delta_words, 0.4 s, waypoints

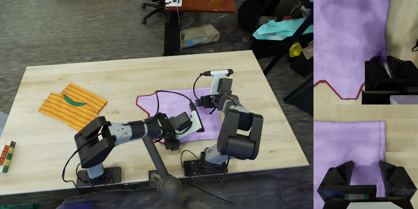R 271 836 472, -5 87 49, 99 0 11, 69. L 75 822 243, 23 97 4, 20 -1 -98, 11. Camera 851, -1 87 48, 100 1 0

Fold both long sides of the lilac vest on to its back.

R right 1 down 8 near 4 tipnear 1 open 1 L left 2 up 61 away 43 tipnear 4 cw 2 tipright 1 close 11
